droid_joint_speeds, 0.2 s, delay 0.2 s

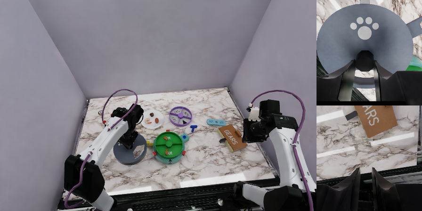R joints -20 67 70 -68 -4 -9, 220 -372 204, 41 -7 -91, -18 -98 0, 20. L joints -26 94 86 -81 -21 -83, 274 205 166, 17 32 -93, 84 -54 -4, 30. Camera -100 73 882, 65 -4 -76, -9 -100 -2

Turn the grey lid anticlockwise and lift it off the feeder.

[0.00, 0.00, 0.00, 0.00, 0.00, 0.00, 0.80, 0.96, -0.12, -0.59, 0.56, 0.00, 0.17, 0.84]
